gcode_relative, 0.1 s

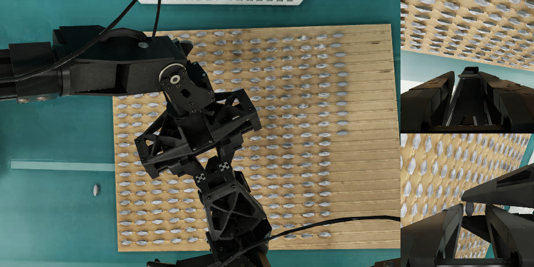R -29 6 98, 63 30 -72, 64 33 69, 15. L -19 11 96, -51 -24 -82, 43 -90 0, 17. Camera -5 10 686, 5 3 -100, 1 -100 -3

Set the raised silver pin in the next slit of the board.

T1 G91 G1 X0.0 Y0.0 Z0.0 A0.0 B0.0 C0.0 S16.1
T2 G91 G1 X0.0 Y0.7 Z-0.6 A0.0 B0.0 C0.0 S13.4
